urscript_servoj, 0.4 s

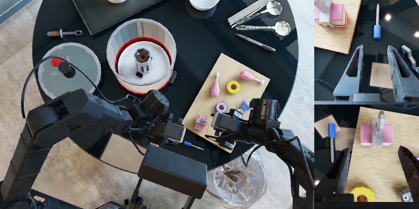R joints 18 109 -75 15 31 -72, 373 -116 63, -1 67 -74, 100 1 0, 63. L joints -41 113 -62 -13 -17 51, 300 -22 63, 3 -71 -70, -100 -4 0, 32. Camera 239 19 960, 15 6 -99, 34 -94 0
servoj([0.3136, 1.9000, -1.3129, 0.2633, 0.5478, -1.2597]) # right
rq_move(97) # right
servoj([-0.7212, 1.9802, -1.0836, -0.2339, -0.3002, 0.8936]) # left
rq_move(174) # left

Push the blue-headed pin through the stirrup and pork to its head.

rq_move(94) # right
servoj([-0.7216, 2.0219, -1.0890, -0.2524, -0.3091, 0.9244]) # left
rq_move(176) # left
